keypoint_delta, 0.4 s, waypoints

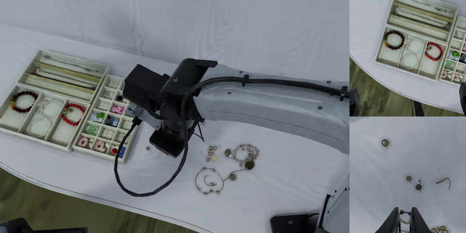R 9 535 199, -6 100 3, 51 0 86, 12. L -350 308 243, -4 90 44, 100 0 8, 98. Camera 608, 3 90 44, 100 -3 0

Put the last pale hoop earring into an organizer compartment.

R406488523488498504473498501 L500500500
